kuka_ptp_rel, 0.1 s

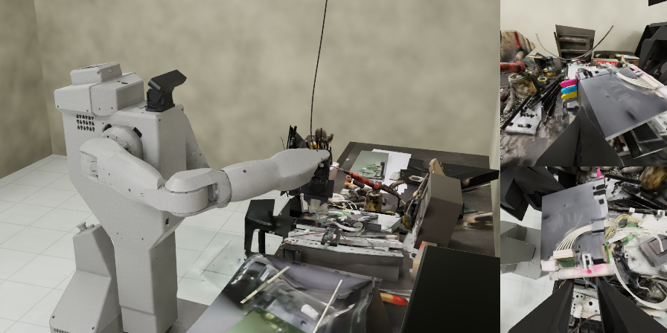R joints -90 -28 87 79 -35 -35 76, 631 58 152, -19 49 -85, 97 23 -9, 31. L joints 9 32 -19 -131 53 39 -45, 579 176 135, 98 -6 -21, -5 -100 6, 0. Torso joints -555. Base. Camera 1118 -1645 920, -37 87 -34, 92 39 0

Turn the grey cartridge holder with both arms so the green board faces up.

R: PTP_REL {A1 0.24, A2 -1.49, A3 -0.30, A4 2.93, A5 -0.08, A6 1.27, A7 -3.69}
R: GRIP(32.2)
L: PTP_REL {A1 0.01, A2 0.59, A3 -0.31, A4 -0.15, A5 -0.76, A6 -1.23, A7 1.31}
